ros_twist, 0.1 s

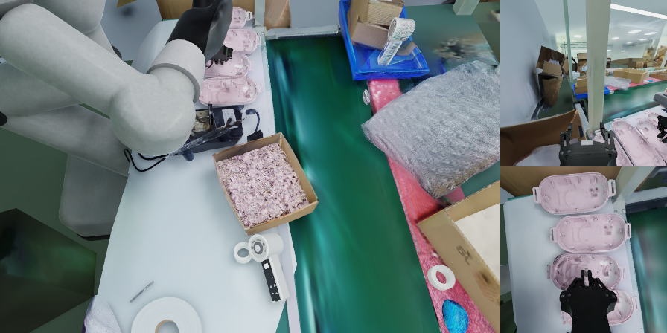R 326 37 45, 7 37 -92, 98 -19 -1, 9. L 366 320 166, 93 -28 -24, -29 -96 0, 69. Camera 366 -714 790, 3 46 -89, 100 -7 -1

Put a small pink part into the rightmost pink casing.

right_twist: {linear: {x: -0.001, y: 0.003, z: -0.050}, angular: {x: 0.00, y: 0.00, z: 0.00}}
right_gripper: {position: 0.000}
left_twist: {linear: {x: 0.000, y: 0.000, z: 0.000}, angular: {x: 0.00, y: 0.00, z: 0.00}}
left_gripper: {position: 0.069}
